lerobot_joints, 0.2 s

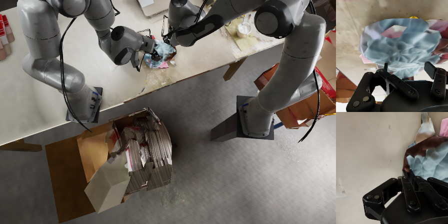R joints 29 31 24 -118 -20 147 39, 348 7 40, -2 5 -100, -44 90 5, 9. L joints -20 27 -27 -158 1 213 20, 298 87 33, 24 -48 -84, 89 45 0, 80. Camera -304 -10 1147, 22 1 -98, 8 -100 0
{"right_j1.pos": 28.5, "right_j2.pos": 31.2, "right_j3.pos": 24.2, "right_j4.pos": -118.4, "right_j5.pos": -20.1, "right_j6.pos": 147.1, "right_j7.pos": 39.1, "right_grip.pos": 11, "left_j1.pos": -19.8, "left_j2.pos": 27.3, "left_j3.pos": -27.4, "left_j4.pos": -157.9, "left_j5.pos": 0.6, "left_j6.pos": 213.3, "left_j7.pos": 20.4, "left_grip.pos": 91}

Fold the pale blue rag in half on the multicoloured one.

{"right_j1.pos": 21.3, "right_j2.pos": 22.9, "right_j3.pos": 32.5, "right_j4.pos": -121.9, "right_j5.pos": -9.7, "right_j6.pos": 144.4, "right_j7.pos": 31.3, "right_grip.pos": 0, "left_j1.pos": -19.8, "left_j2.pos": 27.3, "left_j3.pos": -27.4, "left_j4.pos": -157.9, "left_j5.pos": 0.6, "left_j6.pos": 213.3, "left_j7.pos": 20.4, "left_grip.pos": 91}
